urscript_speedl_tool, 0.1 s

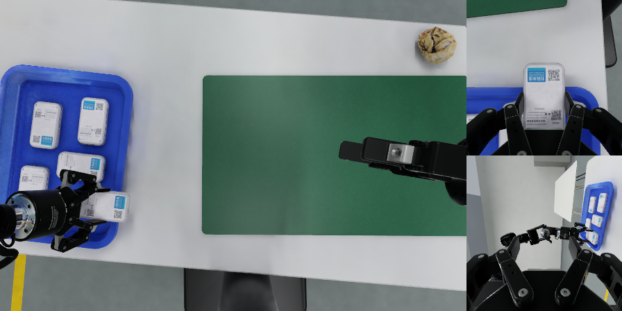R 125 328 11, -98 7 18, 7 100 0, 76. L -267 611 -93, 34 94 -4, -12 0 -99, 60. Camera 695, -1 100 1, 100 1 0

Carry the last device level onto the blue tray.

speedl(in_tool([0.000, 0.000, 0.000, 0.00, 0.00, 0.00]), a=5) # right
rq_move(35) # right
speedl(in_tool([-0.095, 0.023, -0.012, 0.02, 0.01, -0.06]), a=5) # left
rq_move(112) # left
